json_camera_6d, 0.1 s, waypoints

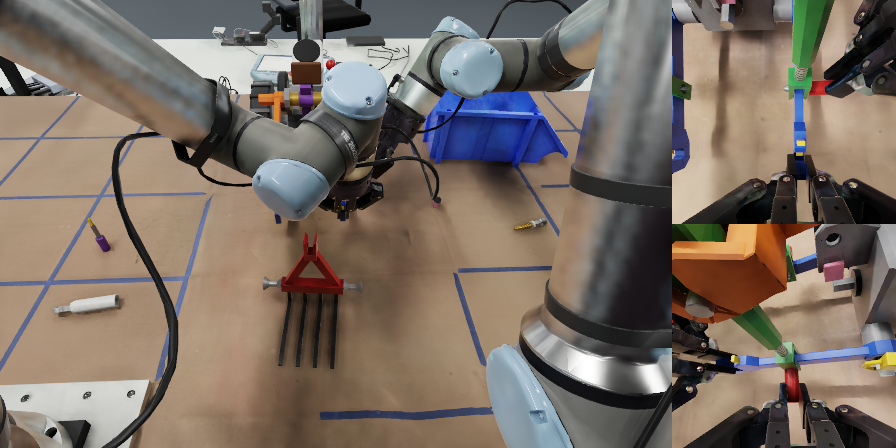R 47 -84 783, -52 76 39, -5 -49 87, 13. L 13 -23 728, -3 42 91, 100 -3 5, 11. Camera 562, 1 -71 -70
{"right": {"position": [0.047, -0.084, 0.783], "rotation": [-0.851, -0.433, -0.297, -0.054, -0.489, 0.870], "gripper": 0.013}, "left": {"position": [0.013, -0.023, 0.728], "rotation": [-0.045, -0.908, 0.418, 0.998, -0.026, 0.049], "gripper": 0.011}}

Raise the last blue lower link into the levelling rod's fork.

{"right": {"position": [0.046, -0.083, 0.784], "rotation": [-0.850, -0.435, -0.297, -0.055, -0.488, 0.871], "gripper": 0.027}, "left": {"position": [0.013, -0.023, 0.728], "rotation": [-0.044, -0.908, 0.417, 0.999, -0.028, 0.046], "gripper": 0.024}}
